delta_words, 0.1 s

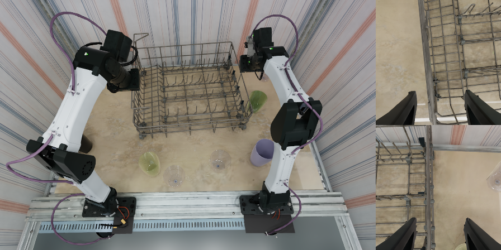R 253 642 665, -4 78 63, 100 0 6, 46. L -208 554 480, 2 88 47, 100 -3 2, 46. Camera 845, -1 87 49, 100 1 0

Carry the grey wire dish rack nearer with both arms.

R left 10 up 1 away 3 ccw 2 open 1 L left 10 down 4 away 7 tipnear 2 ccw 5 tipleft 2
